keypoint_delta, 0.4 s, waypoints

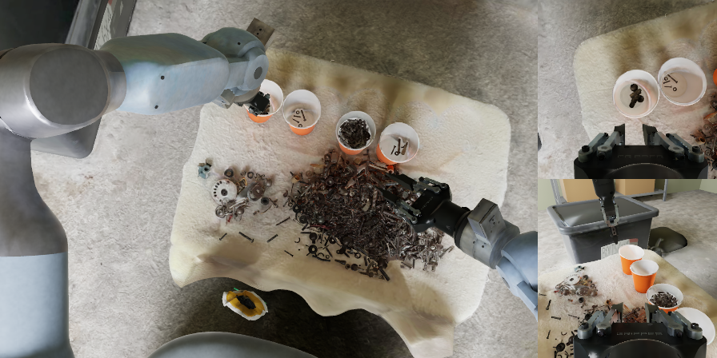R 203 1131 309, -63 54 57, 67 0 74, 30. L -39 1174 468, 4 99 15, 85 4 -52, 24. Camera 1302, 0 96 27, 100 0 0

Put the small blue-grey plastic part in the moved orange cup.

R500500500500500500500500500 L419556410506498521485503482
